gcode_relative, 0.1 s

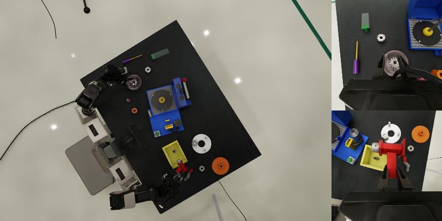R 274 -328 210, 65 13 -75, 18 -98 -2, 22. L 347 360 118, 76 -26 -59, -29 -96 4, 37. Camera 382 -31 1459, 3 5 -100, 85 -52 0

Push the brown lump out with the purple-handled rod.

T1 G91 G1 X0.0 Y0.0 Z0.0 A0.0 B0.0 C0.0 S0.0
T2 G91 G1 X0.4 Y6.6 Z-2.6 A0.0 B0.9 C0.6 S37.8
